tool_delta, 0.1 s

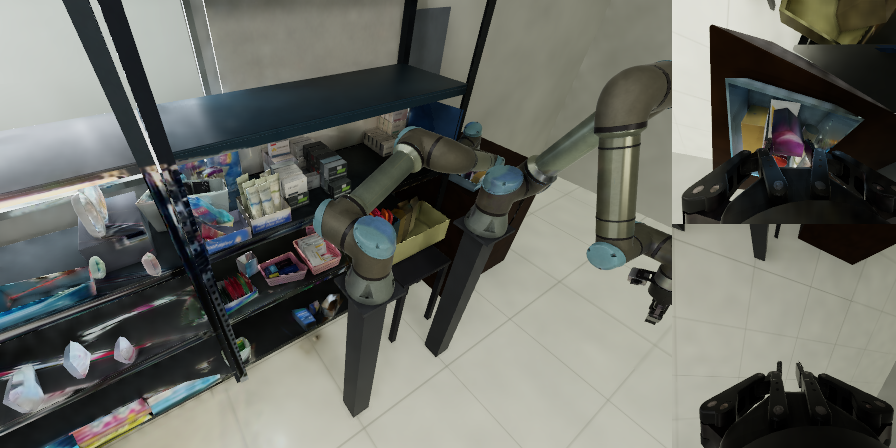R 973 831 569, 30 95 1, 69 -22 69, 24. L 695 827 1461, 30 85 43, -82 0 58, 54. Camera 785, 1 64 77, 100 -1 0

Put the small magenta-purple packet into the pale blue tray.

R500500500500500500499 L492500485500500500499
